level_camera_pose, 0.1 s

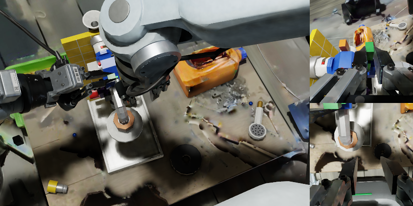R -23 653 273, -1 100 7, 93 -1 36, 34. L -89 654 326, 77 49 41, 30 29 -91, 10. Camera 984, 0 92 38, 100 0 0
R494663318499600507593499536034 L478663331577549541530529409010

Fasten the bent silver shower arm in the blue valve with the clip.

R494663318499600507593498536034 L477665332577549541531529409000
